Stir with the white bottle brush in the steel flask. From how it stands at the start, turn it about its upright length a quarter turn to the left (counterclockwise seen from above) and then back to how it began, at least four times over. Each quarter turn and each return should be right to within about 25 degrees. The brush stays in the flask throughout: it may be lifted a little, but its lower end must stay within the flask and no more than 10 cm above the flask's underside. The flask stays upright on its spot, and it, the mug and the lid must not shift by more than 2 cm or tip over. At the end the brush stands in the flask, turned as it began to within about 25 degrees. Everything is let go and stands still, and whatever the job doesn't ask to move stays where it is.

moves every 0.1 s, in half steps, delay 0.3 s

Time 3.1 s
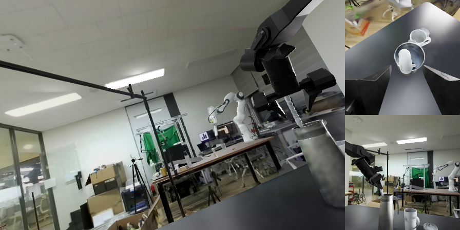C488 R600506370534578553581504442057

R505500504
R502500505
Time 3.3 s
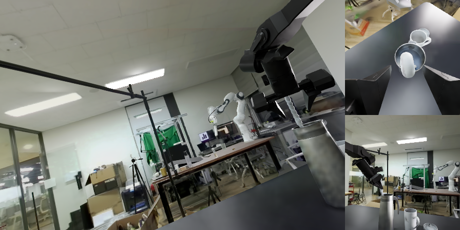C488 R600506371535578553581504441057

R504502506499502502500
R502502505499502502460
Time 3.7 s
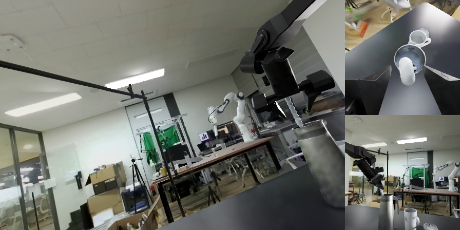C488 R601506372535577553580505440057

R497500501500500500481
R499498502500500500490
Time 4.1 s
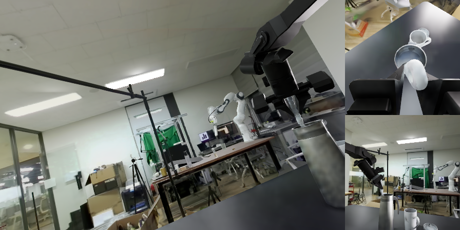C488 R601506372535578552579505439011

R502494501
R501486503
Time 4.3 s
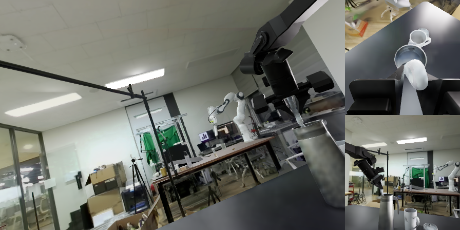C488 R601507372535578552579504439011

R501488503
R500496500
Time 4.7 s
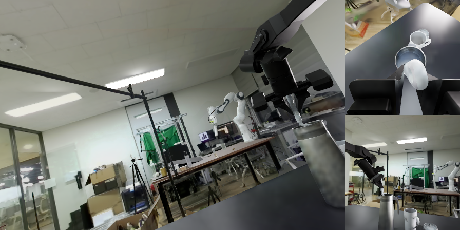C488 R601505373535578552579505439011

hold
hold
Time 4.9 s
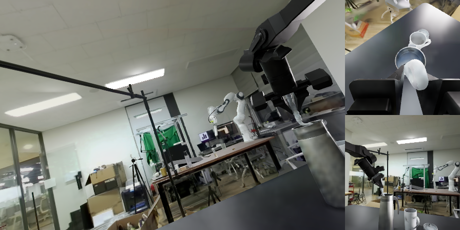C488 R601505373535578552579505439011

R497498501498490499490
R496496500499478497490
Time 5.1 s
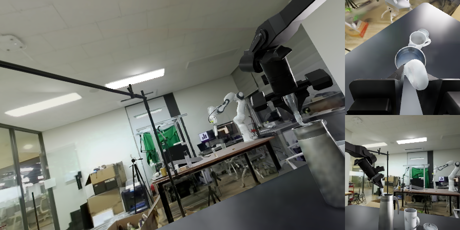C488 R601505373535578552579505439011

R492494499498466495490
R492494499499460493490
R490496498499458493490
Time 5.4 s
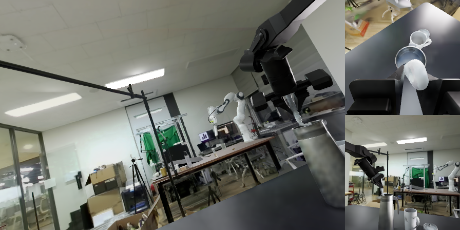C488 R601505372533578553582505443011

R493496497499458493490
R491496494499458493490
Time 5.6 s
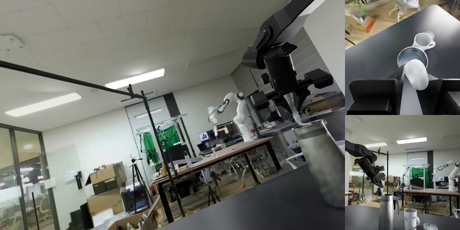C488 R600504372527578557588503453011

R492496493499458493490
R493498491499458493490
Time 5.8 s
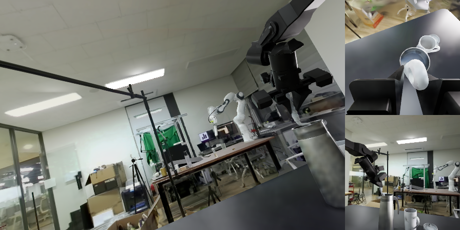C488 R600504372520578560594502467011

R493498491499458493490
R496498490499460491490
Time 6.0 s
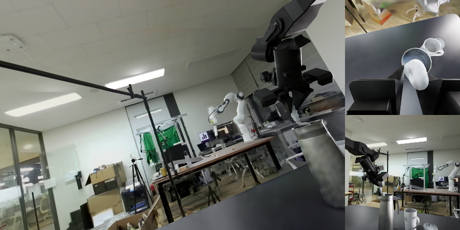C488 R599503372512578562598500481011

R494496489499458491490
R494498489497458492490
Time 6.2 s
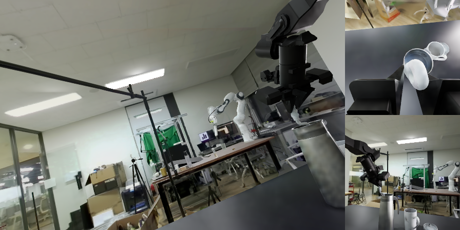C488 R599503371504578562600498496011

R498498488497458492490
R498498488499458493490
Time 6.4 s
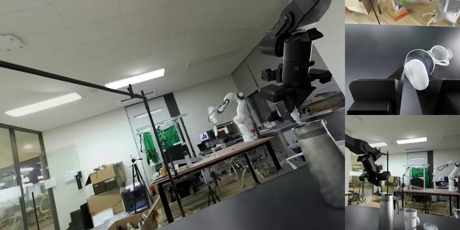C488 R598503370497578562599496510011

R498498488499458491490
R498498488499458491490
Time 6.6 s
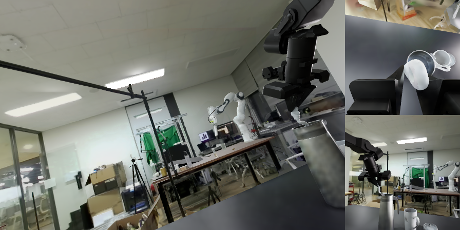C488 R598502368489579561597494525011

R500498489499458493490
R502498490497458492490
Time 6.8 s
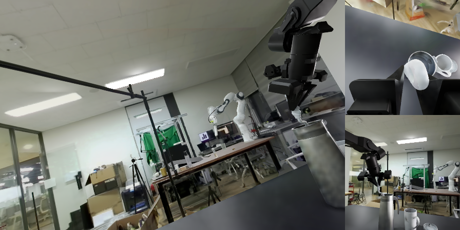C488 R598502367482579558592492538011

R502498490497460492490
R502498490499466493490
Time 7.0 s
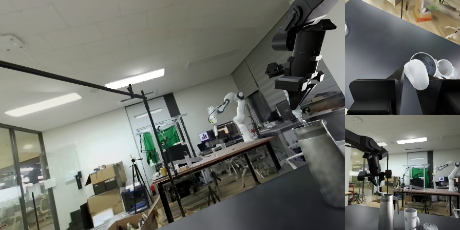C488 R598502366476580555585490552011

R500498494500470496490
R501500498500490500490
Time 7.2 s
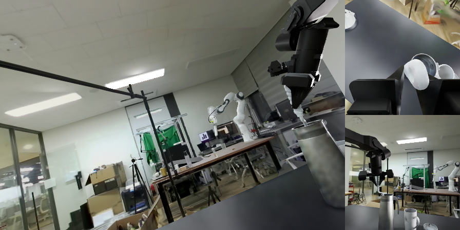C488 R599501365470581550577489563011

R499500502501510503490
R495504507500528504490
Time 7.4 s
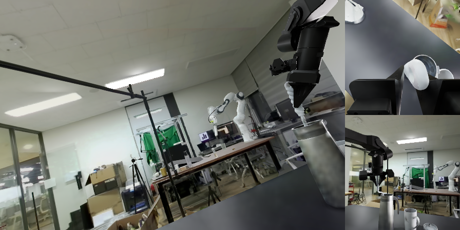C488 R599501365466582546568488572011

R496502509501536507490
R496502509501540507490
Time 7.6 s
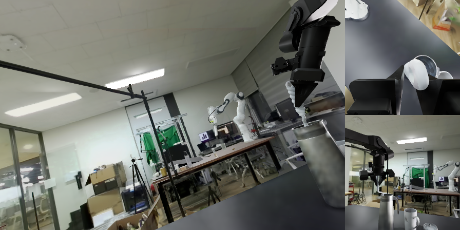C488 R599501365464582545567488574011

R498500510501540507490
R500500511501540507490
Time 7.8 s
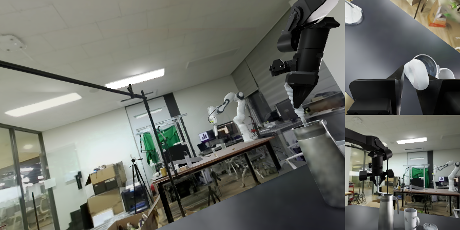C488 R599501365467581548572489569011

R500500511503540508490
R503502510503540508490
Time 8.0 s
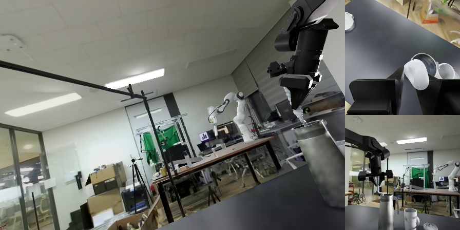C488 R598502366474580553583490555011

R503502510501540507490
R502500512501540509490
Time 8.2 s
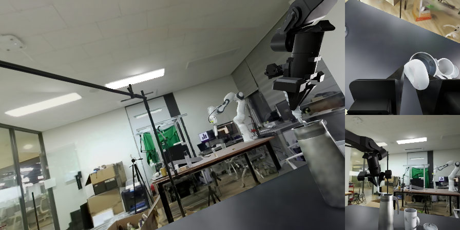C488 R598502367479580556588491546011

R503502510501540509490
R504502510503540508490
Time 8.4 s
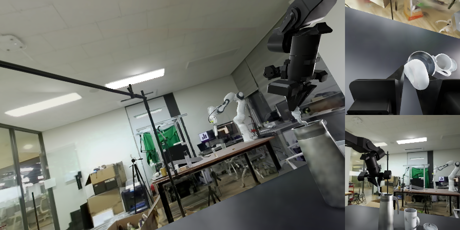C488 R598502368487579560595493530011

R506504511501540507490
R506504511501540507490
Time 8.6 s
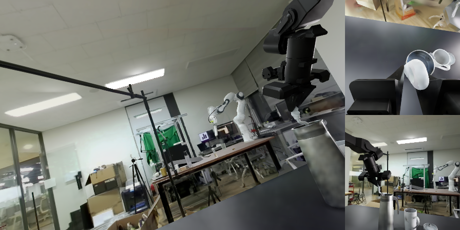C488 R598502369494579561599495516011

R507502509503540510490
R507502509503540510490
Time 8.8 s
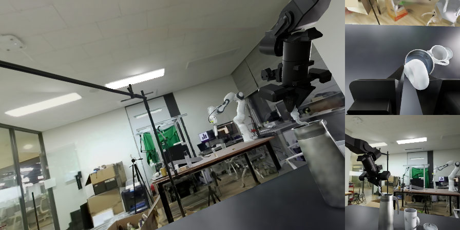C488 R598503370501578563600497502011

R507502509501540507490
R510502508501540507490
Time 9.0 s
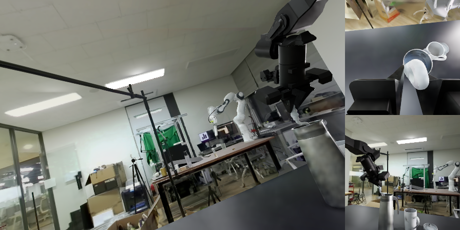C488 R599503371508578562599499488011

R510502508501538509490
R510502508501540509490
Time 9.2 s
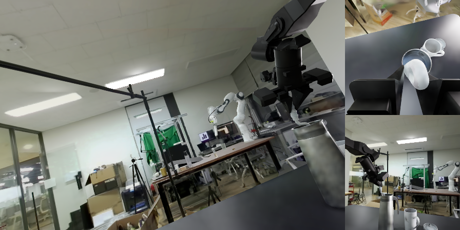C488 R599503372513578562597502478011

R510500506501540507490
R509500506502532505490
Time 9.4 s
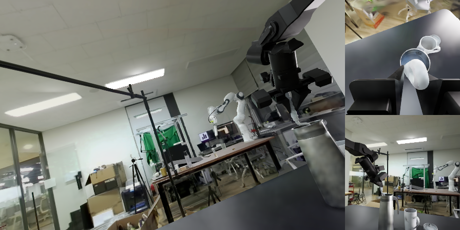C488 R600503373522578559592504461011

R507502505502524505490
R502502501499504502490
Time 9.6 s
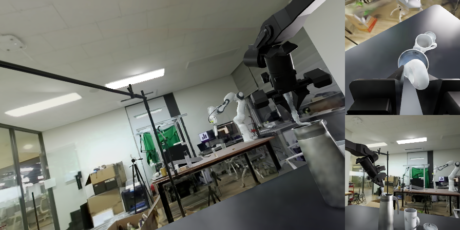C488 R601503374528578555586506448011

R496500499499488497490
R491500494499472493490
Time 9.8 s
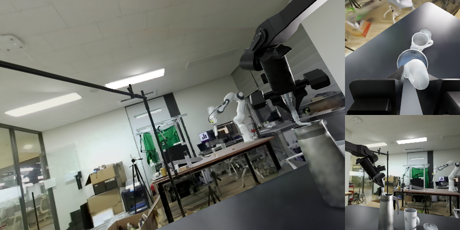C488 R601504374532578553580507441011

R490498494499464491490
R490498492499460493490
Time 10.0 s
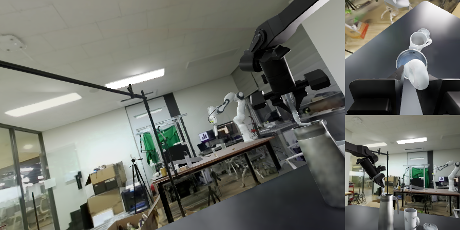C488 R602504375533579552579508439011

R488498491499460493490
R493498491499460491490
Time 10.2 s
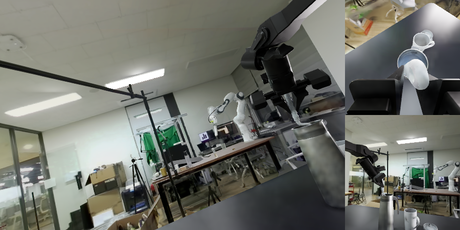C488 R601504374529578555585506448011

R492498493497460490490
R493498491497460492490
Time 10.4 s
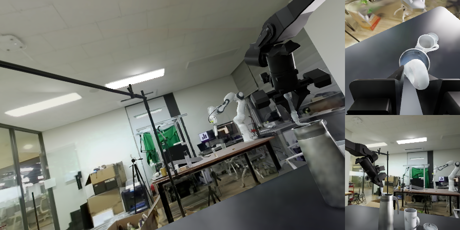C488 R600504373522578559592504460011

R493496491499460493490
R494498489499460493490
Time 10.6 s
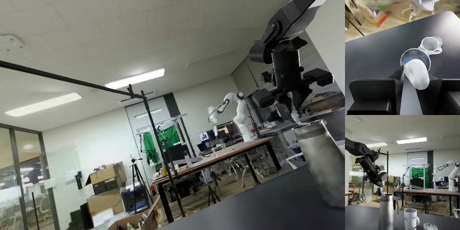C488 R599503372516578561596501474011

R494498489499460491490
R494498489499460491490
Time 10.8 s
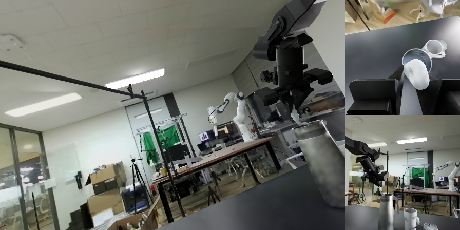C488 R599503371508578562599499487011

R496498490499460493490
R499498493500476496490
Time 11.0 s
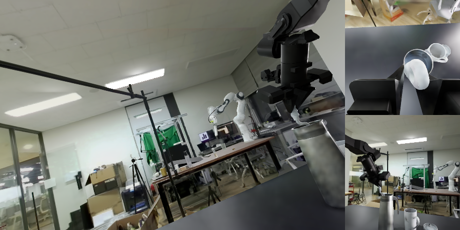C488 R599503370501578562600497501011

R496496494500478496490
R497500492498472495490
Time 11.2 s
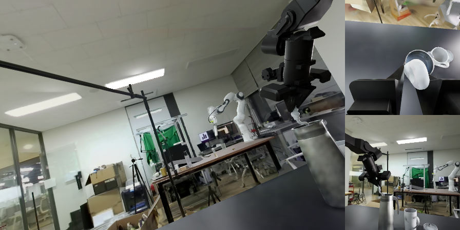C488 R598503369494578562599495515011

R499498493498476495490
R499500493498474495490
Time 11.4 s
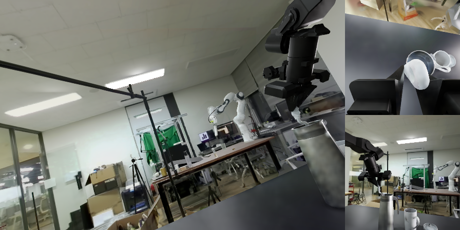C488 R598502368490579561597494524011

R499498493499470493490
R500500494500474496490
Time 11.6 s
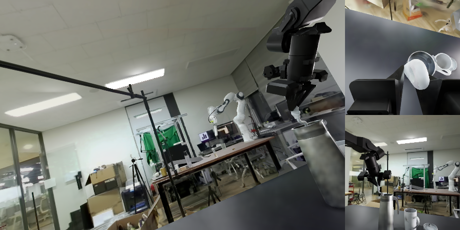C488 R598502368485579559594493534011

R500500494500474496490
R501500492498470495490
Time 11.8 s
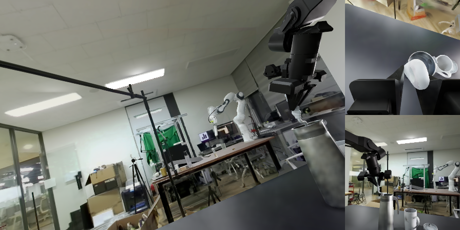C488 R598502367483580558592492537011

R500498494498476495490
R500500494498474495490
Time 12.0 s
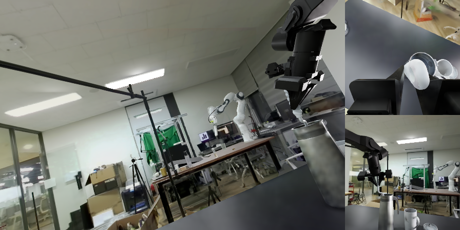C488 R598502367477580555586491550011

R503498493498468495490
R502500494500476496490
